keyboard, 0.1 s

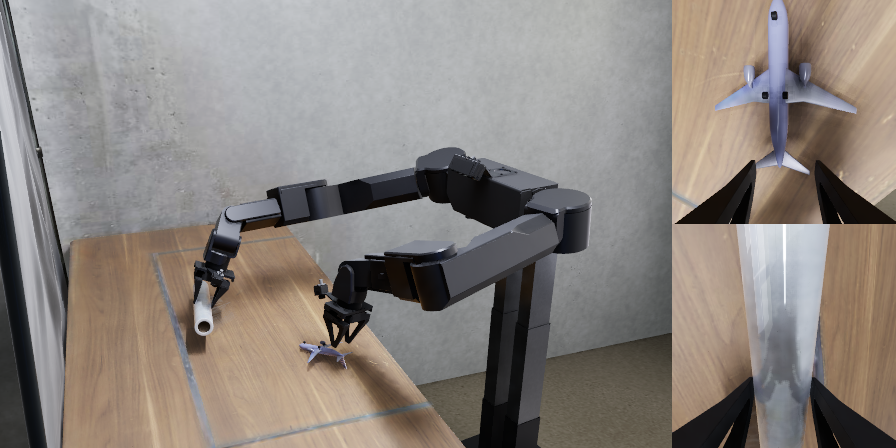R -338 783 1568, -34 92 -20, -91 -37 -16, 42. L 13 789 1381, -19 98 -7, 67 18 72, 45. Base. Camera 852, 0 34 94, 100 0 0

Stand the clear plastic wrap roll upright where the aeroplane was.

R> d7 r4 w9 k4 e1 x42 L> d1 r4 w1
